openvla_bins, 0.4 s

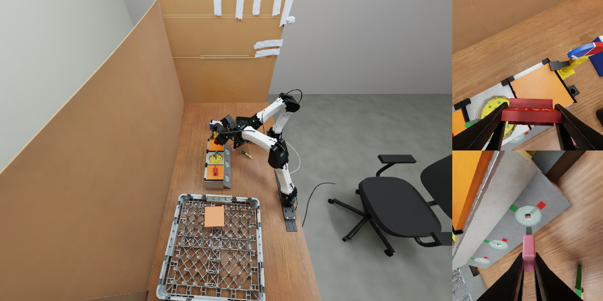R 67 -26 1240, -51 70 50, 55 -18 82, 11. L -54 -75 1112, -57 20 80, 50 -69 53, 54. Camera 1060, 0 -61 -79

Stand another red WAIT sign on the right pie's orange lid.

128 128 128 128 128 128 0 121 125 150 128 132 128 36
